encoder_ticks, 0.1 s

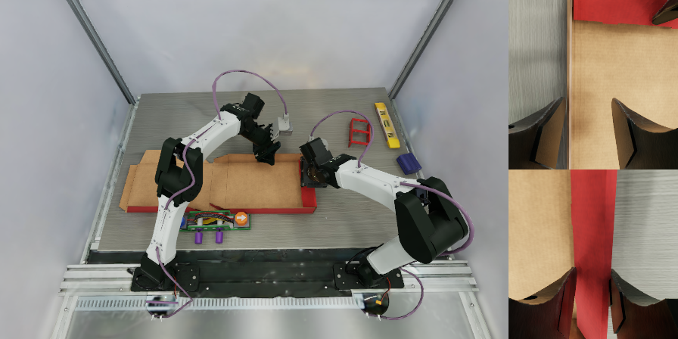R joints 29 90 52 -25 12 27, 301 -156 44, 49 4 -87, 0 -100 -5, 30. L joints -31 132 113 -49 41 48, 394 -34 75, -10 -72 -69, -99 0 14, 50. Camera -112 24 853, 50 1 -87, -1 -100 -2
2379,3071,2641,1767,2184,2360,30,1693,3546,3336,1486,2517,2595,50

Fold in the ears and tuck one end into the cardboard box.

2369,3071,2634,1761,2210,2354,28,1702,3506,3379,1464,2518,2624,50
